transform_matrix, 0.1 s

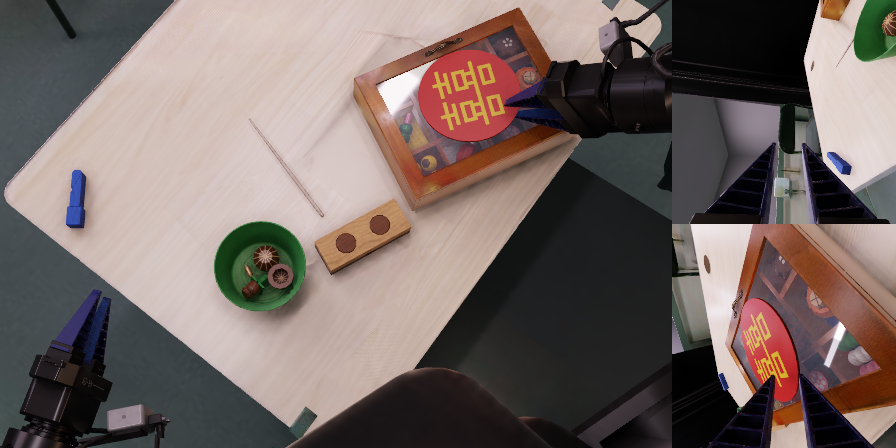R 380 -456 87, 60 37 -71, -59 -39 -70, 26. L 425 122 158, 63 -77 -7, -17 -4 -98, 28. Camera 136 -16 1105, 23 -14 -96, -54 -84 0
right matrix: 0.537 -0.595 0.599 0.380 -0.844 -0.388 0.371 -0.456 0.012 -0.704 -0.710 0.087; gripper: 0.026
left matrix: -0.755 -0.170 0.633 0.425 -0.636 -0.045 -0.770 0.122 0.159 -0.984 -0.074 0.158; gripper: 0.028

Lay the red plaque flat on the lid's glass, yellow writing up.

right matrix: 0.537 -0.603 0.590 0.368 -0.844 -0.391 0.367 -0.463 0.009 -0.695 -0.719 0.097
left matrix: -0.755 -0.170 0.633 0.425 -0.636 -0.044 -0.771 0.122 0.159 -0.984 -0.075 0.158
